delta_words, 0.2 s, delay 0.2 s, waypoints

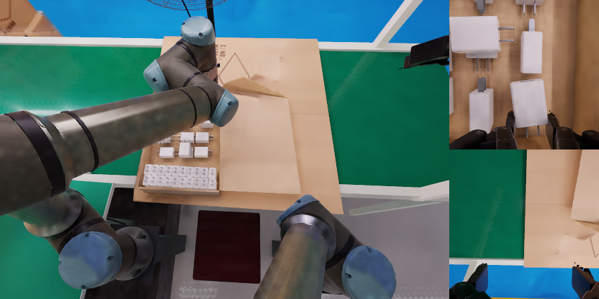R 369 323 290, 3 86 51, -100 1 4, 87. L -70 676 429, 0 100 0, 1 0 100, 34. Camera 750, -2 93 36, 100 2 0

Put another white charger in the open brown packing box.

L down 23 tipaway 0 close 34
